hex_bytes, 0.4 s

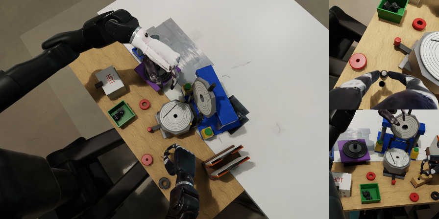R -3 809 76, -58 70 41, 53 -5 84, 11, tips -19 89 179, -20 122 189, -27 87 128, -44 92 126, -64 97 121. L -2 614 242, 7 70 -71, 93 -30 -20, 24, tips -2 104 163, -4 152 168, 13 111 115, 30 104 112, 46 110 111. Camera 917, -1 96 27, 100 1 0

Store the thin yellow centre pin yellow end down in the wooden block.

7917CF81685E7D9855FFF8008008008008008008008008008008008008008008007F88048017E4805805AE2800800800800800800800800800800800800800800800
